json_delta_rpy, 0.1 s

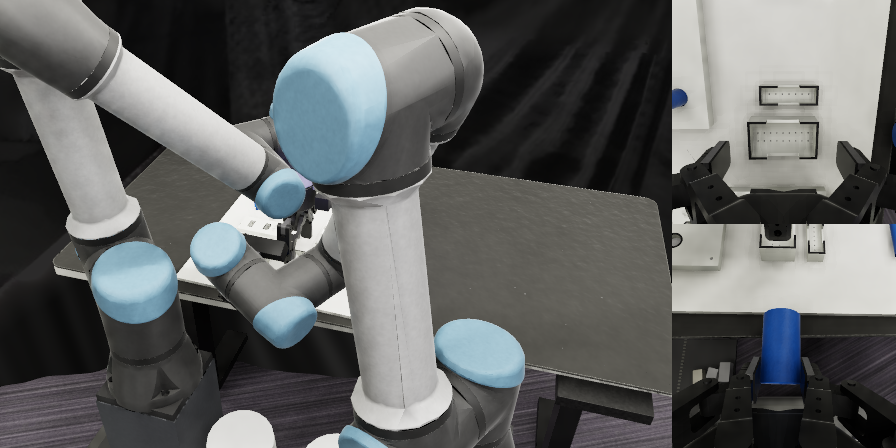R 162 117 39, 50 0 -87, -1 -100 0, 31. L 326 119 60, 0 0 -100, -100 2 0, 85. Camera -619 -251 840, 78 24 -58, 30 -95 0

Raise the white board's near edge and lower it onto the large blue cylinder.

{"right": {"grip": 0.00}, "left": {"position": {"x": -0.4, "y": 0.7, "z": -5.6}}}
